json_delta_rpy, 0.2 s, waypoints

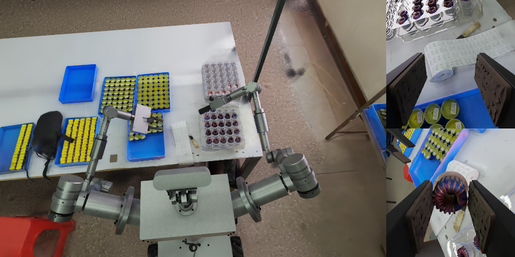R 518 -127 191, -1 80 -60, 59 -48 -65, 29. L 469 129 156, -1 -79 -62, -95 20 -25, 43. Camera -180 -25 1315, 46 -2 -89, -9 -100 -2

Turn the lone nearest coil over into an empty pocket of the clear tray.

{"right": {"position": {"x": 14.4, "y": -30.3, "z": -3.9}, "rotation": {"roll": -13.9, "pitch": -8.6, "yaw": 9.6}, "grip": 0.31}, "left": {"position": {"x": -10.6, "y": 32.0, "z": -12.9}, "rotation": {"roll": 13.8, "pitch": -4.1, "yaw": -5.1}, "grip": 0.54}}
